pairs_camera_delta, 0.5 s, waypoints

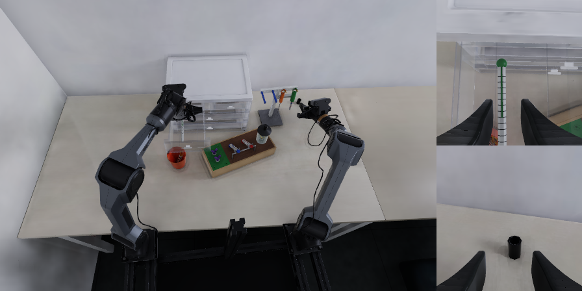R 419 -197 1190, -29 -62 73, 96 -23 19, 39. L -139 -116 945, -3 5 100, 100 -6 3, 24. Camera 990, 1 -50 -87

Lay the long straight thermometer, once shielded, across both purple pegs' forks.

R: position x=+1 y=-14 z=+16 rotation rx=+0.2 ry=+1.0 rz=-1.6 grip=+1 | L: position x=-3 y=+2 z=+5 rotation rx=-0.9 ry=-0.7 rz=-0.2 grip=-1
